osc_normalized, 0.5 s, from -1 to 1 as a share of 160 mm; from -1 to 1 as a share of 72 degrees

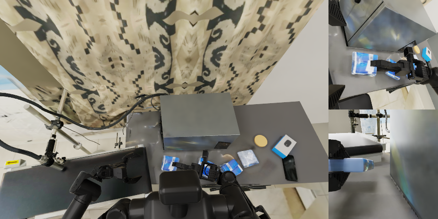R 258 -22 79, 32 87 -37, -12 -35 -93, 19. L 236 173 239, 27 -74 -62, -91 1 -41, 106. Camera 6 36 1298, 49 -1 -87, -7 -100 -2

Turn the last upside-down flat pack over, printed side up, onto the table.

[-0.047, -0.141, -0.085, -0.028, 0.014, -0.018, 0.90, 0.000, 0.000, 0.000, 0.000, 0.000, 0.000, -0.96]
